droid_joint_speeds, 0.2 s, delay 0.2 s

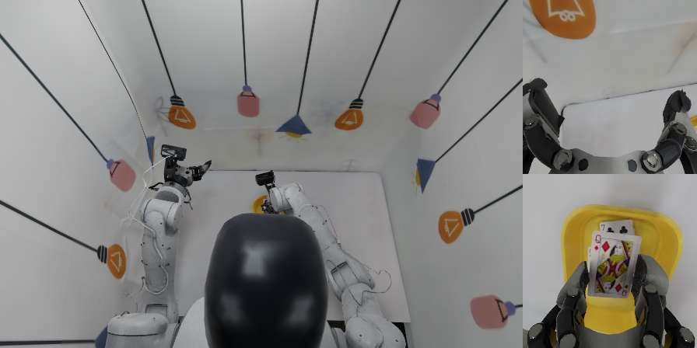R joints -44 -80 47 -80 -58 20 85, 484 -42 93, 25 19 -95, 35 -93 -10, 54. L joints 72 -83 -92 -117 76 -6 -54, 557 236 335, 94 -16 -29, -17 -99 -1, 120. Camera 26 -8 1228, 47 1 -88, 3 -100 1

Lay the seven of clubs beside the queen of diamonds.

[-0.14, 0.30, 0.00, -0.39, -0.08, 0.15, 0.09, 0.60, 0.00, 0.00, 0.00, 0.00, 0.00, 0.00, 0.00, 0.00]
